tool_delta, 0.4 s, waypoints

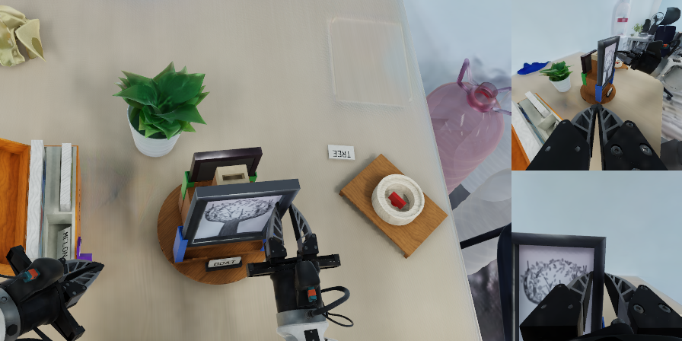R 228 954 440, -18 -17 97, 98 -1 18, 19. L -56 939 319, 66 50 56, 65 0 -76, 0. Camera 1170, 17 87 47, 98 -19 0

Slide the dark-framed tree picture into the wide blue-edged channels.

R471495495501501501481 L500500500
